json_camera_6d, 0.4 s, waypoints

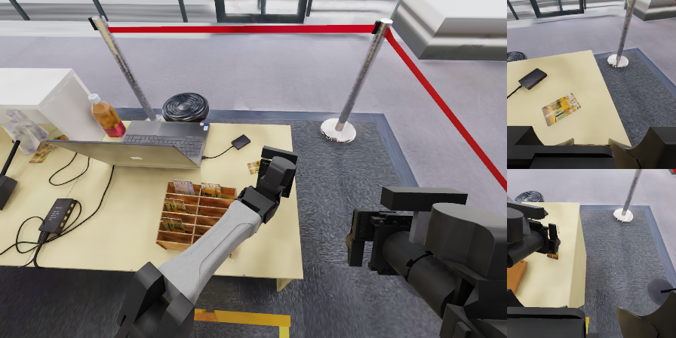R 224 144 403, 4 -20 98, 100 2 -4, 74. L 71 42 675, 23 -36 90, 96 23 -15, 51. Camera 644, 0 -57 -82
{"right": {"position": [0.224, 0.144, 0.403], "rotation": [0.012, -0.980, -0.201, 0.999, 0.019, -0.035], "gripper": 0.074}, "left": {"position": [0.071, 0.042, 0.675], "rotation": [0.158, -0.903, -0.399, 0.961, 0.234, -0.149], "gripper": 0.051}}

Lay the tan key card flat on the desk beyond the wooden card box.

{"right": {"position": [0.224, 0.144, 0.403], "rotation": [0.012, -0.980, -0.199, 0.999, 0.019, -0.035], "gripper": 0.074}, "left": {"position": [0.079, 0.047, 0.707], "rotation": [0.152, -0.903, -0.401, 0.960, 0.232, -0.159], "gripper": 0.046}}
